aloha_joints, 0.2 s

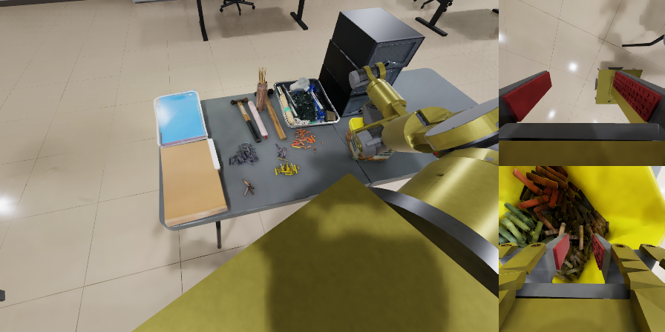R joints -65 54 -77 48 6 -93 -124, 266 -905 69, -30 -21 -93, -95 0 31, 35. L joints -122 -83 108 -115 -25 142 -32, 411 439 252, -1 0 -100, 0 -100 0, 83. Torso joints 295. Base. Head -35 54. Camera 51 -38 824, 47 -34 -81, -58 -81 0
[-2.126, -1.445, 1.879, -2.012, -0.439, 2.483, -0.555, 1.00, -1.138, 0.936, -1.346, 0.841, 0.106, -1.631, -2.158, 0.42, 0.295, 0.000, 0.000, 0.000, -0.619, 0.950]

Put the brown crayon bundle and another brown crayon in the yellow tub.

[-2.126, -1.445, 1.879, -2.012, -0.439, 2.483, -0.555, 1.00, -1.065, 0.912, -1.439, 0.876, 0.180, -1.731, -2.135, 0.42, 0.295, 0.000, 0.000, -0.001, -0.618, 0.949]
